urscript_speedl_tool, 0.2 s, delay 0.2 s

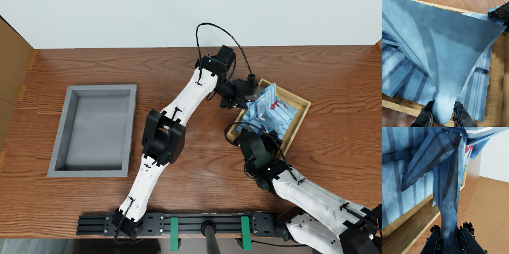R 266 697 226, 51 48 71, 17 -87 47, 11. L 179 678 332, 74 63 -25, -32 -1 -95, 12. Camera 799, -3 94 35, 100 3 0

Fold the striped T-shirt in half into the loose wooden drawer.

speedl(in_tool([-0.003, 0.000, 0.000, 0.00, 0.00, 0.00]), a=5) # right
rq_move(255) # right
speedl(in_tool([0.002, -0.001, -0.005, 0.00, 0.00, 0.00]), a=5) # left
rq_move(255) # left
